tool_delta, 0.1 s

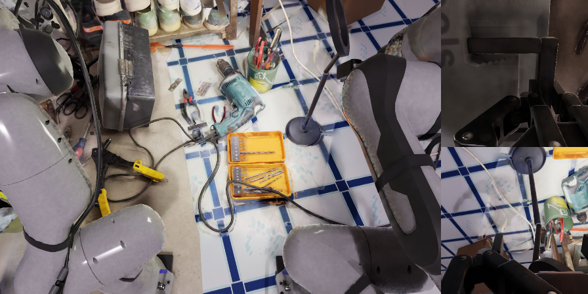R 298 503 447, 0 86 51, -100 0 1, 89. L -458 799 714, 50 86 9, -85 50 -16, 18. Camera 919, -1 87 49, 100 1 0

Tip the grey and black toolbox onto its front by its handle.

L506505517500498497482
